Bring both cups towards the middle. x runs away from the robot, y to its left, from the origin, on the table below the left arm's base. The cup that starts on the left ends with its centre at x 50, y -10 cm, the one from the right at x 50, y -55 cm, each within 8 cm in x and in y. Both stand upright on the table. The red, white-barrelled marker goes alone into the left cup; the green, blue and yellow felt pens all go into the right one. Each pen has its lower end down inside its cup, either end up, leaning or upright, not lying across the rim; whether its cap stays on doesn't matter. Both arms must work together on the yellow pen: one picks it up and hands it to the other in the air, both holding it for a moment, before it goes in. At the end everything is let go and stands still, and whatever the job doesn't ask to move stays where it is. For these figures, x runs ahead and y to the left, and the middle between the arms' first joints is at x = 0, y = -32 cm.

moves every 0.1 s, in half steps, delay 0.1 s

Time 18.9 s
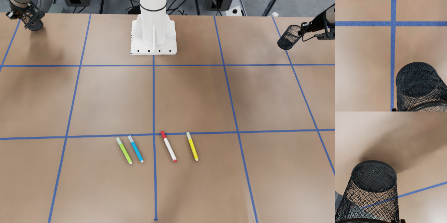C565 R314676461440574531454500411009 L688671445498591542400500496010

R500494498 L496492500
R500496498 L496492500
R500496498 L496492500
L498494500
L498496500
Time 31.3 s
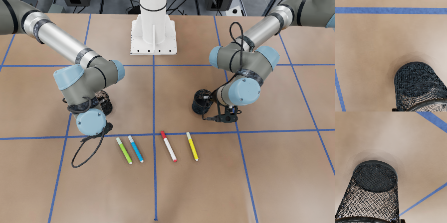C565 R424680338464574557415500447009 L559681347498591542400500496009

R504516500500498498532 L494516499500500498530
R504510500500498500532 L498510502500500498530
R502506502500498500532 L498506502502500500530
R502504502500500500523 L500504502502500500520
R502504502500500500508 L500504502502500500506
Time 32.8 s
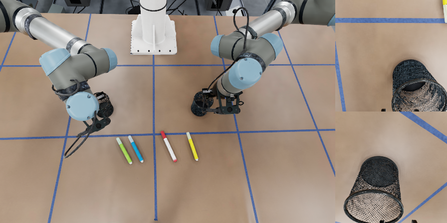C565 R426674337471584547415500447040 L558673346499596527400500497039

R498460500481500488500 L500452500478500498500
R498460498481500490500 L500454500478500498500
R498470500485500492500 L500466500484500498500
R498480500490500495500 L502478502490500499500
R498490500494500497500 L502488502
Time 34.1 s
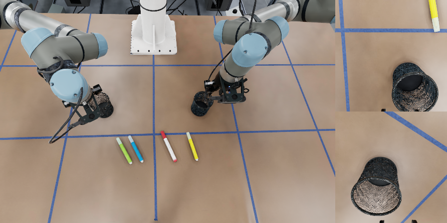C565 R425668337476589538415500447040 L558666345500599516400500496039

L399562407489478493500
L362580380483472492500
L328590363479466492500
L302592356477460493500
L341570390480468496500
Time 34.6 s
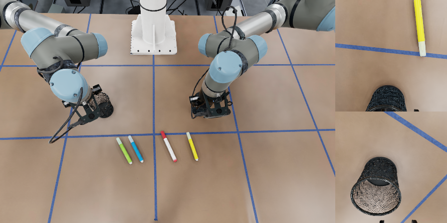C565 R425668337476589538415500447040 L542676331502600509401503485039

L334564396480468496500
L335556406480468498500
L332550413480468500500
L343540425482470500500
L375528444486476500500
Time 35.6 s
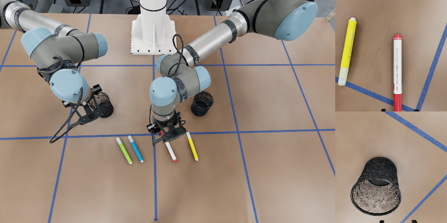C565 R425668337476589538415500447040 L505689309503600494409500459039

L494500499
L496500500
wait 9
R502502496
R510510483494498497500
R520524466489498495500
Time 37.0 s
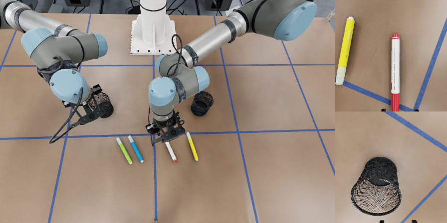C565 R425668337476589538415500447040 L504689309503600493409500459039

R534538443481496492500
R548552425475496489500
R562564410469496485500
R575570400464496482500
R584572390460496478500
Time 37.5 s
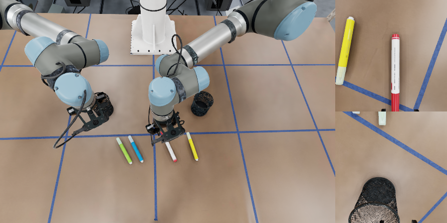C565 R431674328480594528416498446040 L504689309503600493409500459039

R590570389458498475500
R594566392459498473500
R593558399461500472500
R588550409465500472500
R579540424469502474500
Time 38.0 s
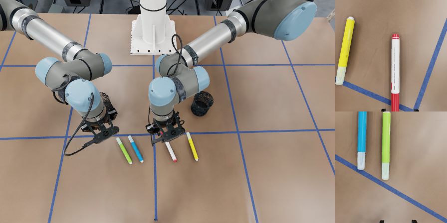C565 R444684311492599507416498445040 L504689309503600493409500459039

R567530439474502477500
R551522457482502484500
R533514473489500489500
R522508486495500493500
R513506493
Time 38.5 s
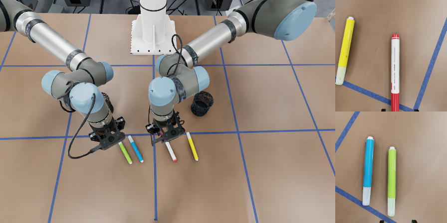C565 R453688302503600495416500446040 L504689309503600493409500459039

R508504499
R504504500
R504502502
R504502502
R504502502
R502502502
R502502502
R502502502
R502502502
R502502502
R502502502
R508512499492500495500 L503508494492500495500
R513522493485500490500 L505518489485500492500
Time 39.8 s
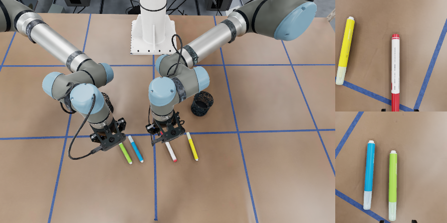C565 R454688302504600494416500446040 L504689309503600493409500459039

R515532488477502487500 L510526483477500489500
R514534485475502485500 L508528481475500489500
R516536484473502485500 L510530479471500487500
R516536484472502483500 L511532477471498487500
R516538482470502483500 L511534477469498487500
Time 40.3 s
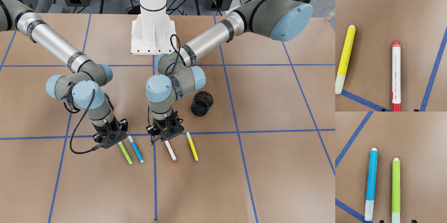C565 R456692300511598484416500447040 L506692307508598483409500459039

R516536484474500483500 L510532479471498487500
R512538485479500488500 L510536481479500490500
R510540485487500493500 L510540483487500495500
R507542487492500495500 L508542485492500497500
R505538489 L505538487
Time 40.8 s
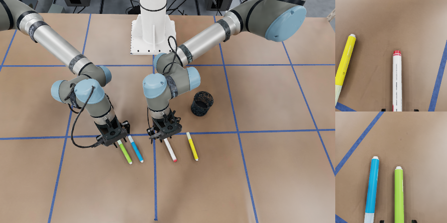C565 R459698298518594472415500447040 L507697303514594470409500458039

R507530489 L501530490
R505520492 L499520492
R503514494 L498514496
R502510496500500500460 L496508496500500500460
R500506496500500500460 L496504498500500500460
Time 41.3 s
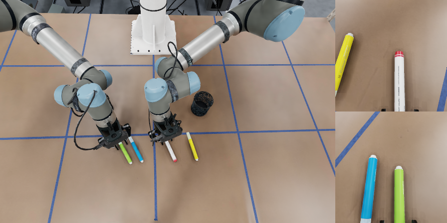C565 R460703296519594471415500447040 L508702302515594469409500458039

R500504498500500500460 L496502500500500500460
L496500500
R500500498500500500471 L496500500500500500473
R500500498500500500486 L496500500500500500485
R500498500500500500486 L496500500500500500485
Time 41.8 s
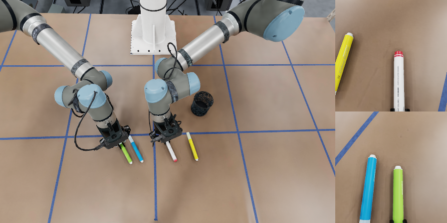C565 R460703296519594471415500447014 L509703302515594469409501458015

R500498500500500500486 L496500500500500500485
R500486500504500502490 L496490500502500502490
R500476500508500505490 L496482502506500505490
R500464500509500507490 L496472502510500505490
R498454496511502509490 L498464500511500505490
R498448496513502509490 L500460496511500505490
R498446498513502509490 L500460498511500505490
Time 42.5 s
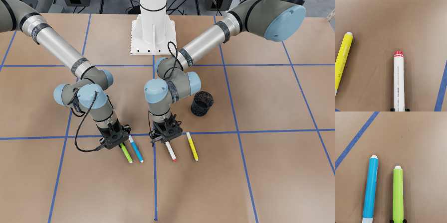C565 R460700297516595475415500447014 L508700302513595473409501458015

R498446498513500509490 L498458498511500507490
R498446498513500507490 L498458498511500507490
R498458498510500505490 L500468498510500505490
R498470496506500505490 L500476498506500503490
R498480496 L500484496
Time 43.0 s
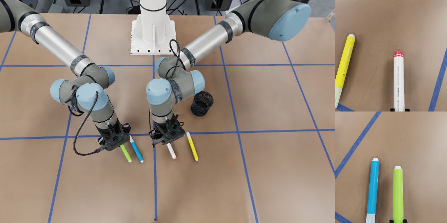C565 R460693297512598482415500447014 L508695302510597479409501458015

R498488496 L500490496
R498492496 L500492496
R498494496 L500494496
R498494496 L500494496
R498494496 L498494496
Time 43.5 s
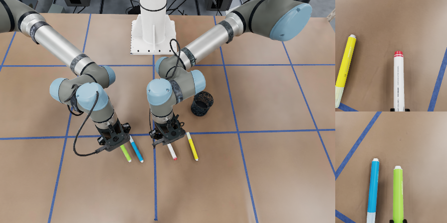C565 R459692297511598482415500447014 L508694302510597480409501458015

R500496498 L498494496
L498494496
L500494496
L500496498
L502496498
L500496498
L500496498
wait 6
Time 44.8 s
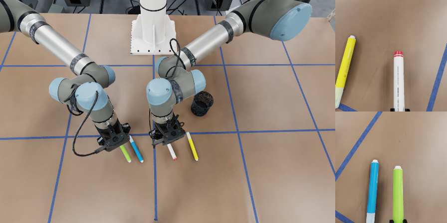C565 R459691296511598482415500447014 L508694302510597479409501458015

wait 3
L504500502502502500490
L513498507506506497490
L528492517513510493490
L549486529519516488490
L566476543528524483490
L582464557536530482490
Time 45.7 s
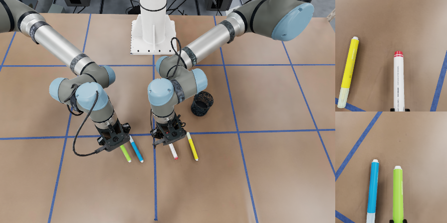C565 R460691296511598482415500447014 L510692304512598483408504462015

L597454571544534481490
L607442586550538481490
L614430599556540484490
L617418609562540489490
L616408619565540493490
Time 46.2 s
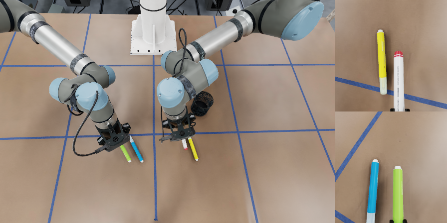C565 R460691296511598482415500447014 L526684316521598506404522485015

L611398627566538499490
L604392632566534507490
L594388633563530513490
L585388630561526517490
L573390625554522520490
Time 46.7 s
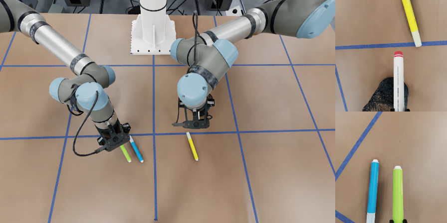C565 R460691296511598482415500447014 L541670333524592532403522509015

L562396615550518523490
L551406604542514525490
L541418589536510522490
L530434572528508519490
L521452551519504514490
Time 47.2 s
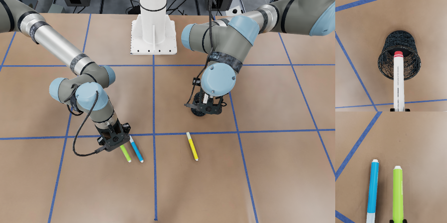C565 R460691296511598482415500447014 L550654350518584552403507522015

L512470534511502509490
L508484519508502505490
L505492511
L504498504
hold
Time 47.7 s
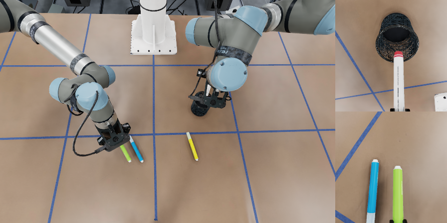C565 R460691296511598482415500447014 L552650355515581557403501524015

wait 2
R498500500
R494498503504502502490
R487498509507502507490
R478494516513504511490
R469490523518508516490
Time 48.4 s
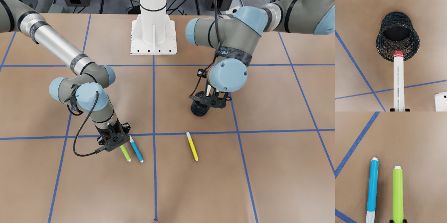C565 R459692297509598484415499447014 L552650355515580558403501524015

R462484534524510521490
R453478543529512525490
R446470554533514528490
R441460564537516530490
R437450576541520533490
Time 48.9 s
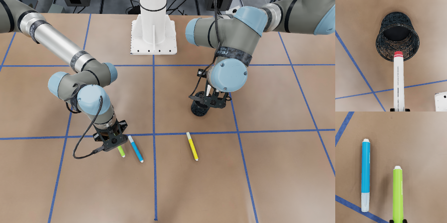C565 R453689303498600496413496451014 L552650355515580557403501524015

R436438586545522533490
R437426596547526533490
R439414602547528531490
R442404608547530531490
R448396613547532529490
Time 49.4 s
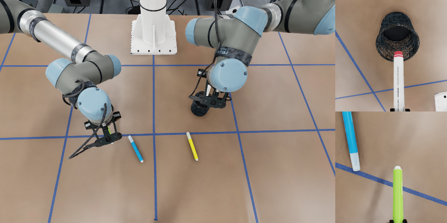C565 R442679318480595523408490462014 L552650355515580557403501524015

R455390614547532527490
R463386615546534525490
R470384611544534523490
R476384606540534520490
R483388599536534518490
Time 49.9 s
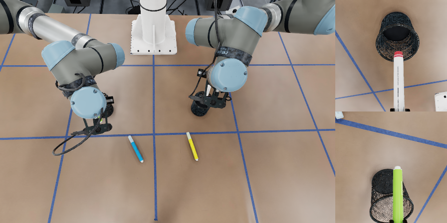C565 R436663335474583549404485475014 L552650355515580557403501524015

R490396591532532518490
R495406580527528515490
R499418568523524513490
R500432554517520510490
R500450538511514505490
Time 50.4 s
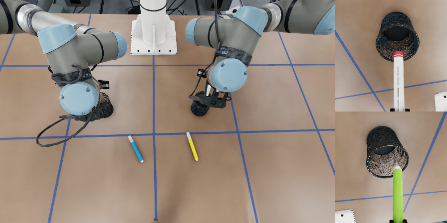C565 R435650347476573564403480486014 L552650355515580557403501524015

R500468522508510503490
R501480512504506502490
R500490504
R500494502
hold
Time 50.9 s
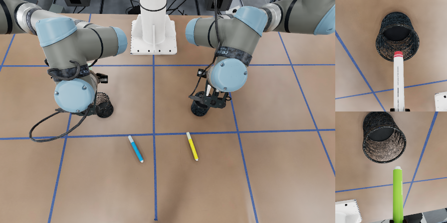C565 R434645351478570568403479490014 L552650355515581557403501524015

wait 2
R500510500506498499490 L500506502504500498490
R502522500510498497490 L500510502510500497490
R502534500517496496490 L502516504516500498490
R502542502521496494490 L500520504521500496490
R504540504519496496490 L499518506519500496490
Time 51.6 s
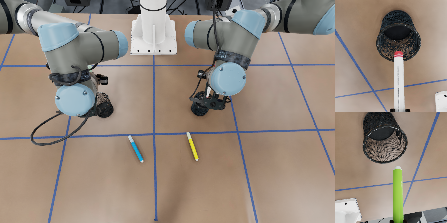C565 R434647350478567571403480489014 L552650355515578560403501524015

R501542506521496496490 L499520506521500496490
R501544506521496496490 L499520506521500496490
R501546506523496494490 L499522506523500494490
R501548506523496494490 L499522506523500494490
R501542506521498494490 L497520506521500496490
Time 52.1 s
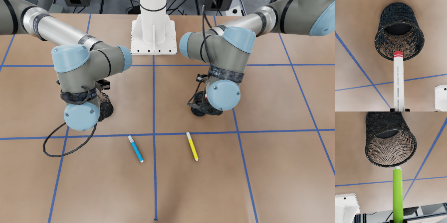C565 R435653351478560577403484485014 L553653356517571568403500524015

R502542502514498498490 L496526500514500498490
R500542498510498499490 L496532496510500499490
R498544496 L495538491506500499490
R499546492 L493544487
R499546492 L493546487
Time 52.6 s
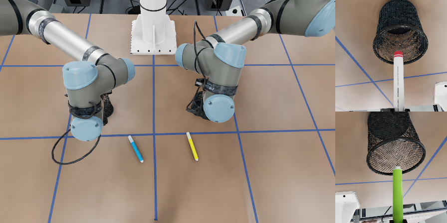C565 R434660351478554581403486483014 L553658355518566573403500524015

R499546492 L494546485
R499546492 L494546485
R499540492 L493538489
R499540492 L493540489
R499540492 L493540487
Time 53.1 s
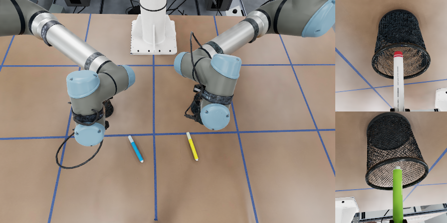C565 R434666349478554581403486482014 L552664353518566573403500524015

R497542492 L493544487
R497544492 L494546485
R497546492 L494546485
R497546492 L494546485
R499546492 L494546485
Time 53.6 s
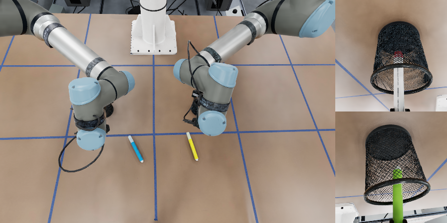C565 R433671348478554581403486482014 L551670350518566573403500524015

R499540494 L493540489
R498532496 L495532491
R500526496 L495524493
R500518498500500498516 L496516498500500500515
R500512500500500498516 L496512500500500500515
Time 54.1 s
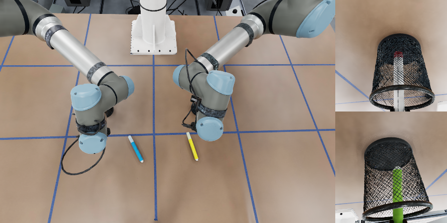C565 R433677346478554581403486482014 L551676348518566573403500524015

R502508500500500500516 L496508502500502500515
R502506502500500500516 L496504502500502500515
R500506502500500500512 L496502502500502500510
R500504502
R502494496 L496490498
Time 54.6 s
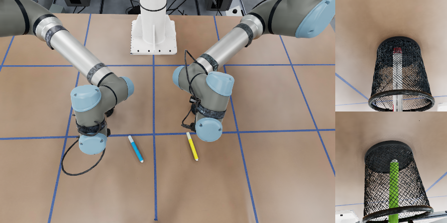C565 R433678346478554581402487483030 L551677348518566573403500524029

R503484490 L497480492
R506474485 L496470485
R506466479 L496464481
R505462474487494495515 L497460475486492500514
R505462474473488487515 L497458475472484499514
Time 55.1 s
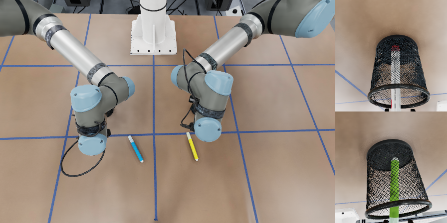C565 R434675344478555581402487482030 L550673347519566573403500525029

R505462472460484480515 L495458475458476499514
R501464472452482477515 L497458475450472499514
R500472478462486480505 L498468482460476500500
R500480486473490487500 L499476488472484501500
R499488492485494492500 L503486492484490500500
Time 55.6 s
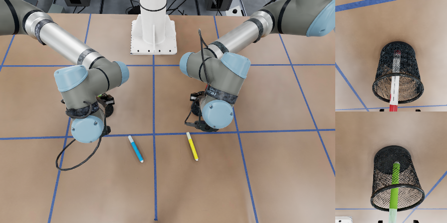C565 R435669340479571567403493477045 L549668343512580559401505513044

R496494496492496497500 L502492496492494501500
R496498498 L504496496
R496500498 L504498498
R496502500 L504498498
R496502500 L504500498
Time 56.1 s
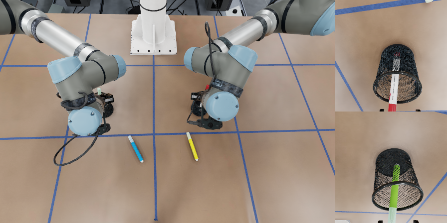C565 R435668340479574564403493476045 L548667343510582557401505511044

R496502500 L504500498
R496502500 L504500498
R496502500 L504500498
R496502500 L504500498
L504500498
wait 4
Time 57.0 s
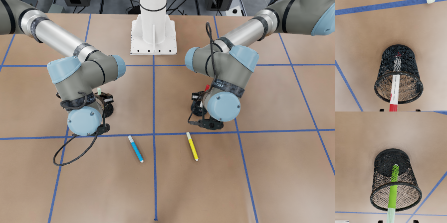C565 R435669340478574564403493475045 L549667343510582557401505510044

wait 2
R502502496
R505510490494496497500
R511522477489492495500
R516534462483486494500
R524548448475482491500
R535560435467478488500
R547568423461474486500
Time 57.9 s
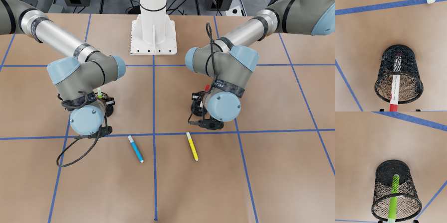C565 R436672335478579557404494471045 L549667343510582557401505510044

R560572414456474481500
R573570405450474478500
R585566401446474476500
R595558402445476472500
R605548405445478470500
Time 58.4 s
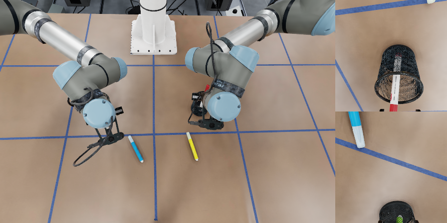C565 R445682322480592534409495460045 L549667343510582557401505510043

R608538411447482468500
R609526419451486467500
R604516431455488467500
R593508442461492470500
R577504456469494474500
